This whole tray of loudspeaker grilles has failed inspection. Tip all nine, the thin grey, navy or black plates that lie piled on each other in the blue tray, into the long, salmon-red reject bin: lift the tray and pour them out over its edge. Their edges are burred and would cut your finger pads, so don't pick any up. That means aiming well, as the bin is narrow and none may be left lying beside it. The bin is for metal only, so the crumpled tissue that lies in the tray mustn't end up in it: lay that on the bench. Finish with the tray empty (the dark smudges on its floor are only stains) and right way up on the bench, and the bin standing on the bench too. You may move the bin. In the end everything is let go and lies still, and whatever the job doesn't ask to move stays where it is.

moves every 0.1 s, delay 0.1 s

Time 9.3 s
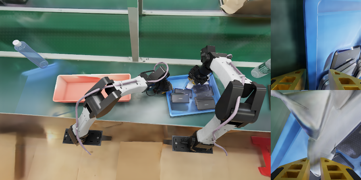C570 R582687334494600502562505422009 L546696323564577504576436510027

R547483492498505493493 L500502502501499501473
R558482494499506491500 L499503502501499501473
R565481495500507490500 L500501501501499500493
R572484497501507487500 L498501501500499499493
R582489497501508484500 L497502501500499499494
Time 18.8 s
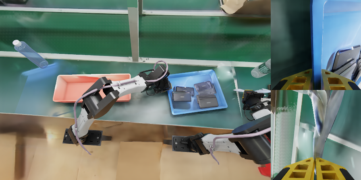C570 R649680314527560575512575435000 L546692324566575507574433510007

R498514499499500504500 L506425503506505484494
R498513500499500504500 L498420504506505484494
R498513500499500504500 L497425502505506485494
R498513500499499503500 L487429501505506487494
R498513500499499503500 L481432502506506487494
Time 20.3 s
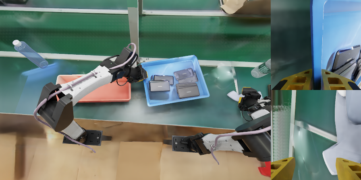C570 R648684314524561575509576435051 L509666331567573513573432508007

R498493494 L473452484507507489494
R497489491 L473454484507507489494
R497484490 L473456483507507489494
R498483494 L487461487506508488494
R498478495501499497509 L487463486506508488494
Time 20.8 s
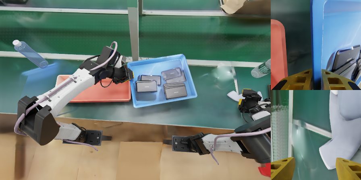C570 R648683311524562574507575435051 L490660328566574516574433507007

R497474492501499498509 L483465483506508488494
R498467491501499497505 L474465480505507489494
R502469495502499495500 L486464485507507488494
R505461499503499494517 L488464486508508487494
R506454498502499494517 L484467483506508487494
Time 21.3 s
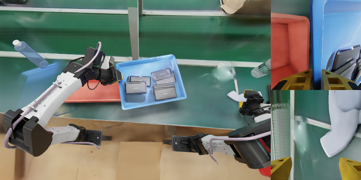C570 R644679307521564573505574433064 L478658325565574517574433507007

R507444498503499493508 L476469480506508488494
R509441499504499491513 L475468483508507488494
R508444500504499492513 L476468484509508487494
R506451499503499493507 L479469485509508487494
R506458500503499494506 L479471488510508487494
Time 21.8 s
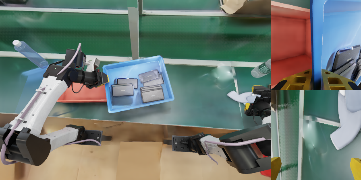C570 R644666304521564574504575433089 L460655320564575518574434509007

R506463501502499493505 L478471491512507487494
R505468501502499494500 L482471494513506487494
R504472501502499494500 L482469499514506487494
R505475501502500494500 L480469503514505487494
R504477502502500494500 L481468509515504487494
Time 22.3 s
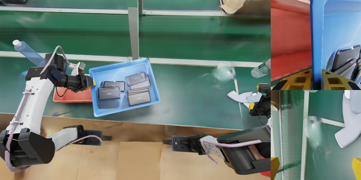C570 R644661304521564574505575434093 L444656316564575519574434511007

R504478502502500494500 L479468519517502488494
R504478501502500494500 L477469522516501488494
R504479501502500494500 L476470523515500488494
R504482501502500495500 L476472528514500489494
R502490501 L475472531514499490494
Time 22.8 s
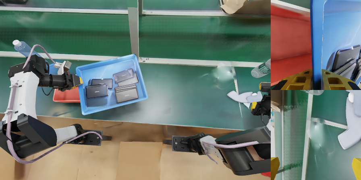C570 R645657304524562575508575435093 L429655319564573524573433510007

R501497500 L474473534514498490494
L474474536514497490494
L476475539513497490494
L478476540512496490494
L479476542511496490494
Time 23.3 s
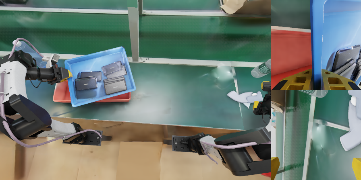C570 R645655304524561575509576435093 L414654330563572529574433509007

L481476542511496490494
L484476540511496490494
L492476532510497489494
L496475529510497489494
L498475528510498489494
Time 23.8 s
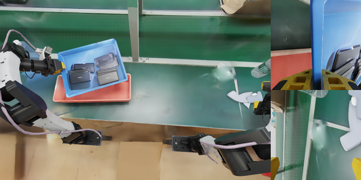C570 R645655304525561575509576435093 L404655341561572532574434509007

L498475527510498490494
L500476525510498489494
L501476522509497489494
L503476520509497489494
L504476519509498489494
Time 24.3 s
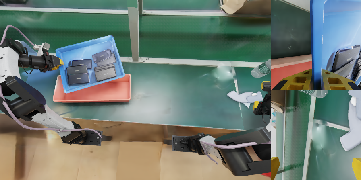C570 R645655304525561575509576435093 L400655347560572533575434508007

L504476519509498490494
L503477520509498490494
L504477519509498490494
L505477516509498490494
L507477514508498489494
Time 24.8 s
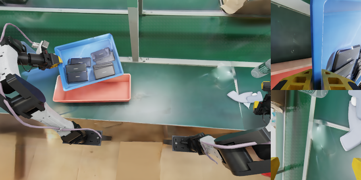C570 R645655304525561575509576435093 L398655349560573534575435507007

L508477513508498489494
L508477513508498489494
L508477513509498489494
L508477513509498489494
L508479511508498490494
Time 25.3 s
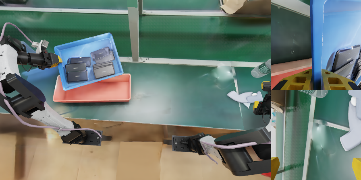C570 R645655304525561575509576435093 L398654351560571535575434507007

L508482509507498490494
L508486507505498491494
L507490505504499493494
L505492504503500495494
L503495502502500497494
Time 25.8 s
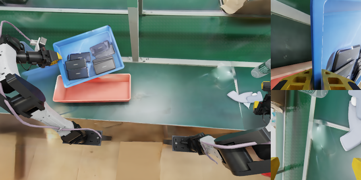C570 R645655304525561575509576435093 L400650352564566539570429505007

L502498502
hold
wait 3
L499503501501501503494
L497504501501501505494
L496505503502503508494
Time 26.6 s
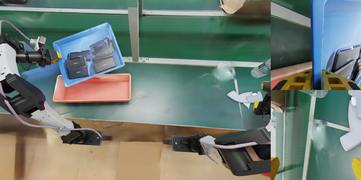C570 R645655304525561575509576435093 L400649353566564541568427504007

L496507504503504511494
L497505508506506513494
L498503509507507513494
L503498510509508510494
L505493513511509509494
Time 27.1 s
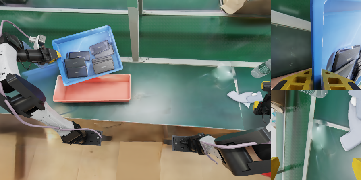C570 R645655304525561575509576435093 L398650356560567543575434497007

L506490513513509507494
L507488514514509506494
L507488513515509505494
L508487511515509505494
L509485509515509504494
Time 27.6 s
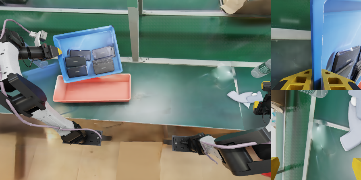C570 R645655304525561575509576435093 L399648361561563549578441479007

L510485507515509504494
L510482504517509504494
L510480502519509504494
L511478494521508504494
L511475487523507504494
